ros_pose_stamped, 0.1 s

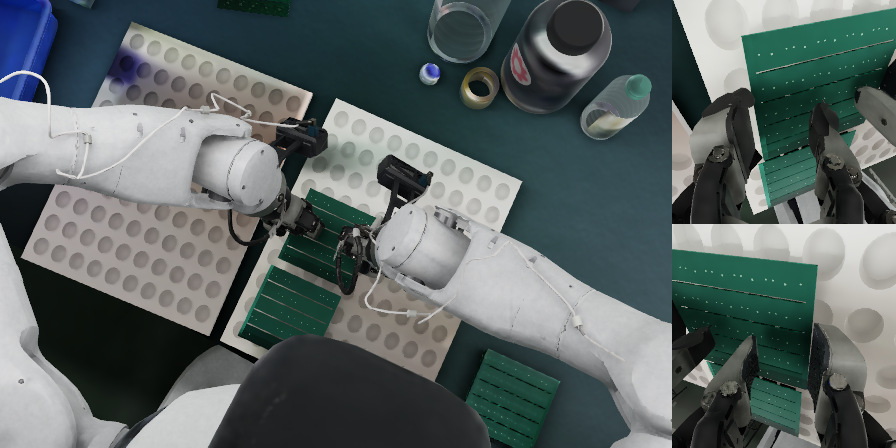R 332 53 54, 0 35 -94, -2 -94 -35, 35. L 331 137 57, 0 -37 -93, -2 -93 37, 36. Camera 181 18 1255, 14 6 -99, 41 -91 0
right_pose: {position: {x: 0.3317, y: 0.0532, z: 0.0540}, orientation: {x: -0.984, y: 0.011, z: 0.001, w: 0.179}}
right_gripper: {position: 0.0352}
left_pose: {position: {x: 0.3306, y: 0.1372, z: 0.0571}, orientation: {x: 0.982, y: -0.011, z: 0.000, w: 0.186}}
left_gripper: {position: 0.0362}

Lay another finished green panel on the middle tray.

right_pose: {position: {x: 0.3304, y: 0.0617, z: 0.0511}, orientation: {x: -0.983, y: 0.008, z: 0.000, w: 0.184}}
right_gripper: {position: 0.0350}
left_pose: {position: {x: 0.3298, y: 0.1370, z: 0.0534}, orientation: {x: 0.982, y: -0.012, z: -0.002, w: 0.191}}
left_gripper: {position: 0.0351}
